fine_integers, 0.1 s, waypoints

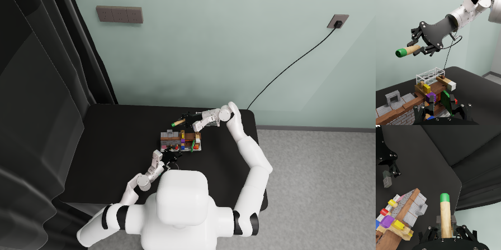R 535 21 277, 2 90 -44, 58 35 74, 18. L 405 37 201, 79 -61 -1, -61 -79 6, 28. Camera -137 -11 1309, 53 0 -85, 3 -100 3
53517,2107,27713,-7543,-23229,-14511,1764,40499,3663,20115,18570,-5691,17995,2838

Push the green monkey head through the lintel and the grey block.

50850,1219,25606,-6049,-24542,-13081,0,40405,3709,20071,18626,-5714,18010,2972
